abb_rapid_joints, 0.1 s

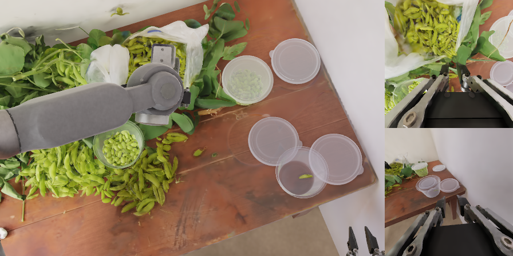R joints -132 70 45 122 26 8 1, 232 -338 116, 87 0 -49, 0 -100 0, 30. L joints -19 -65 77 -89 -138 20 -56, 534 42 105, 30 -7 -95, -10 -99 4, 18. Camera 103 6 1284, 29 -1 -96, -2 -100 0
T_ROB_R: MoveAbsJ [-132.5,69.7,44.7,122.2,25.6,8.4,0.6], vmax, fine, tool0;
T_ROB_R: g_MoveTo 30.5;
T_ROB_L: MoveAbsJ [-19.4,-64.9,76.5,-88.5,-138.3,19.6,-56.2], vmax, fine, tool0;
T_ROB_L: g_MoveTo 18.4;

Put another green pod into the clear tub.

T_ROB_R: g_MoveTo 30.0;
T_ROB_L: MoveAbsJ [-19.1,-64.8,75.9,-85.6,-141.0,18.5,-58.3], vmax, fine, tool0;
T_ROB_L: g_MoveTo 18.6;
